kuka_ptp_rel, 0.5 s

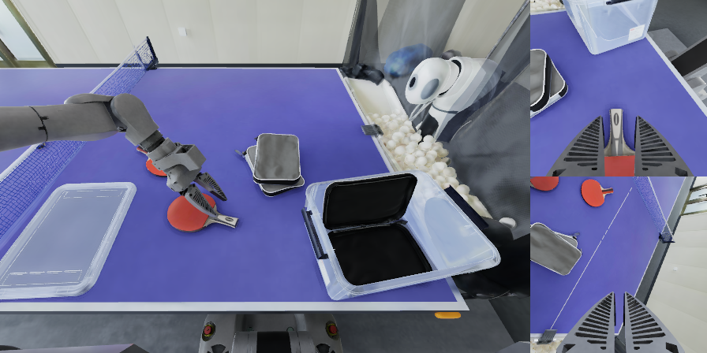R joints 79 -41 -103 -89 19 -16 63, 693 -65 580, 62 28 -73, 59 43 68, 14. L joints -30 68 103 -95 -30 -4 -68, 415 167 100, -21 -53 -82, -94 33 3, 54. Base. Head 0 48. Camera 50 25 650, 66 -1 -75, -1 -100 0

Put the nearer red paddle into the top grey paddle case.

R: GRIP(13.5)
L: GRIP(54.7)
SET_base({forward 18.8, left -0.7, turn_left -0.07})
